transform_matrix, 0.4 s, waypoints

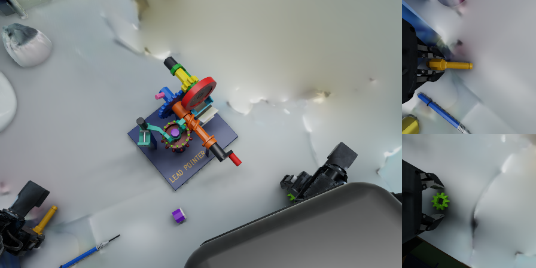R 131 -219 13, 0 0 -100, -90 -44 0, 68. L 279 462 18, -4 5 -100, -78 -62 0, 27. Camera 164 42 907, 23 -9 -97, -36 -93 0
right matrix: 0.441 -0.897 0.002 0.131 -0.897 -0.441 0.002 -0.219 -0.001 -0.003 -1.000 0.013; gripper: 0.068
left matrix: 0.622 -0.782 -0.039 0.279 -0.780 -0.623 0.052 0.462 -0.065 -0.002 -0.998 0.018; gripper: 0.027

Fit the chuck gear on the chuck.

right matrix: 0.442 -0.897 0.003 0.132 -0.897 -0.442 0.002 -0.219 0.000 -0.003 -1.000 0.013; gripper: 0.028
left matrix: 0.621 -0.783 -0.039 0.279 -0.781 -0.623 0.053 0.462 -0.066 -0.003 -0.998 0.017; gripper: 0.003
